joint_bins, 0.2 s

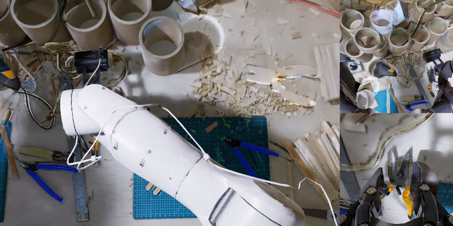R joints -44 -115 36 -36 -60 47 61, 395 152 20, 21 5 -98, 10 -99 -3, 41. L joints 82 -51 -110 -126 35 -3 -73, 457 335 372, 78 -24 -57, -28 -96 2, 120. Camera 218 20 952, 17 -1 -98, -3 -100 0

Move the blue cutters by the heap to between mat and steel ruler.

126 143 114 93 120 130 156 96 128 128 128 128 128 128 128 255
